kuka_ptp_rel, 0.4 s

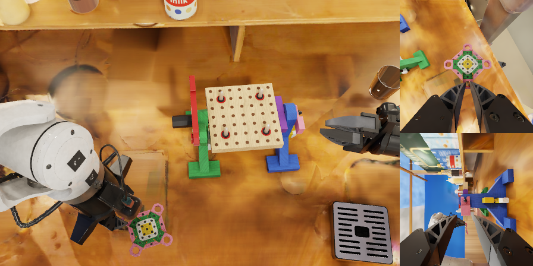R joints -24 -24 -26 -67 119 40 78, 389 -233 127, 24 97 0, 0 0 -100, 35. L joints -56 -33 68 -135 -38 19 -51, 231 168 140, -13 -20 -97, -89 46 2, 19. Camera 94 39 784, 42 -1 -91, -4 -100 0

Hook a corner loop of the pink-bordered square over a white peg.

R: GRIP(35.8)
L: PTP_REL {A1 -4.65, A2 -4.12, A3 -11.34, A4 6.53, A5 -9.04, A6 -0.82, A7 -11.63}
L: GRIP(0.0)
